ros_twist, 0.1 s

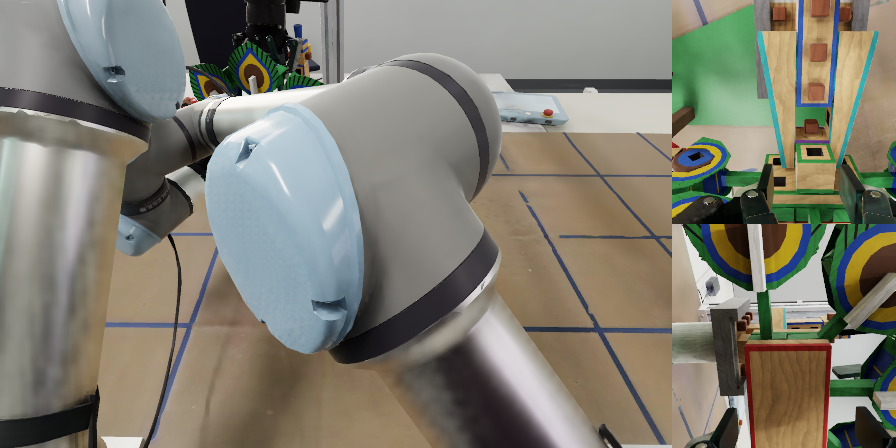R 597 143 220, 90 -43 0, -1 -1 100, 82. L 701 119 281, -16 5 -99, -28 -96 0, 48. Camera -67 -31 587, 74 2 -67, 2 -100 -1

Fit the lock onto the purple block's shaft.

right_twist: {linear: {x: 0.000, y: 0.000, z: 0.003}, angular: {x: 0.00, y: 0.00, z: 0.00}}
right_gripper: {position: 0.082}
left_twist: {linear: {x: 0.007, y: 0.005, z: 0.007}, angular: {x: 0.00, y: 0.00, z: 0.00}}
left_gripper: {position: 0.048}
